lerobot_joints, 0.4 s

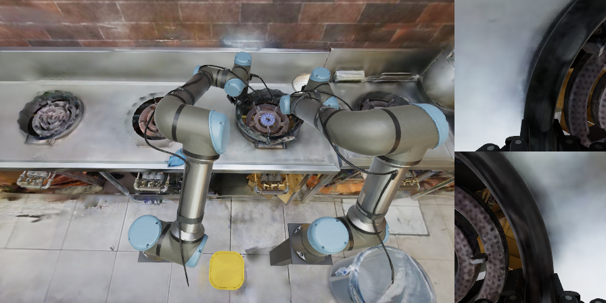R joints -80 -115 -103 -53 91 27, 597 -338 56, 0 0 -100, -30 -95 0, 26. L joints -106 -134 -70 -68 91 -5, 682 -24 59, 0 0 -100, -20 -98 0, 24. Camera -144 24 1051, 48 1 -87, 1 -100 0
{"right_j1.pos": -80.3, "right_j2.pos": -114.8, "right_j3.pos": -103.2, "right_j4.pos": -53.0, "right_j5.pos": 91.5, "right_j6.pos": 27.2, "right_grip.pos": 29, "left_j1.pos": -106.3, "left_j2.pos": -133.8, "left_j3.pos": -69.6, "left_j4.pos": -68.3, "left_j5.pos": 90.7, "left_j6.pos": -5.0, "left_grip.pos": 27}

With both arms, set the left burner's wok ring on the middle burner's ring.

{"right_j1.pos": -80.3, "right_j2.pos": -115.4, "right_j3.pos": -103.5, "right_j4.pos": -51.7, "right_j5.pos": 91.5, "right_j6.pos": 27.2, "right_grip.pos": 1, "left_j1.pos": -106.4, "left_j2.pos": -134.2, "left_j3.pos": -70.2, "left_j4.pos": -67.2, "left_j5.pos": 90.6, "left_j6.pos": -4.9, "left_grip.pos": 0}
